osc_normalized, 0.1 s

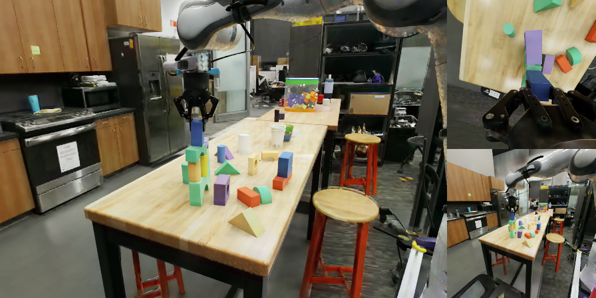R 655 15 243, 0 0 -100, -85 -53 0, 34. Camera 88 580 424, 61 -74 -30, -77 -63 -1

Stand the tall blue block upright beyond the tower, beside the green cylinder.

[0.049, 0.008, 0.051, 0.002, -0.011, 0.002, 0.99]
